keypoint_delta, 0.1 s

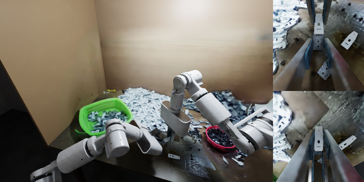R 163 551 447, 0 100 0, 45 0 -89, 15. L 110 558 422, 62 72 32, 45 2 -89, 19. Base. Camera 590, -1 52 86, 100 2 0

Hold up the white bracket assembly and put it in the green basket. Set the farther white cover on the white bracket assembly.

R492504496503499495498499505 L500500500498500504502500495 B500500500
